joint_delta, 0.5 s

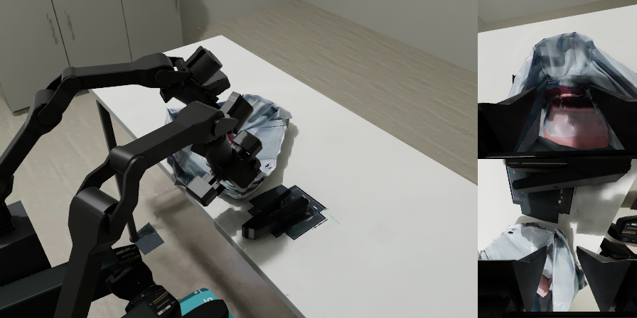R joints 18 123 114 -60 -2 100, 474 -83 65, 33 16 -93, -93 -13 -35, 47. L joints -19 133 131 -47 -17 -9, 582 106 105, 68 8 -73, -1 -99 -12, 86. Camera 58 -688 742, 45 62 -64, 81 -59 0

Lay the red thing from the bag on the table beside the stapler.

R501509492515501499499
